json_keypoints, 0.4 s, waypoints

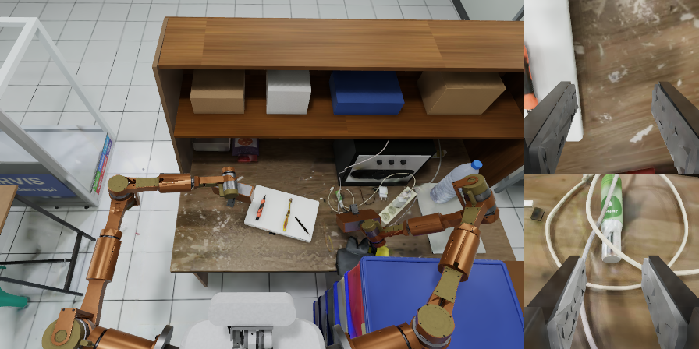R 521 -411 63, 71 11 -69, 16 -99 1, 24. L 533 76 149, 9 -3 -100, 29 96 0, 34. Camera -6 -6 1338, 48 -2 -88, -1 -100 2
{"right": {"points": [435.5, -424.9, 145.6, 517.6, -389.6, 62.6, 524.7, -433.0, 62.8]}, "left": {"points": [521.6, 79.9, 268.7, 540.7, 102.0, 149.3, 525.0, 50.8, 149.3]}}

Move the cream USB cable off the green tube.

{"right": {"points": [438.1, -423.5, 110.0, 520.2, -387.8, 27.1, 527.4, -431.6, 27.2]}, "left": {"points": [520.8, 79.8, 265.4, 538.9, 101.3, 145.9, 523.5, 51.2, 146.0]}}
